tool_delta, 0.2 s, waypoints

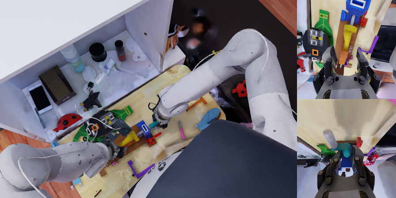R 34 1089 226, -22 96 -14, 50 -1 -86, 22. L -120 1037 128, 31 89 32, 74 -1 -68, 61. Camera 1150, 0 95 30, 100 0 0

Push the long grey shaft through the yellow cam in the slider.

R493500502500500500478 L500500500500500500501
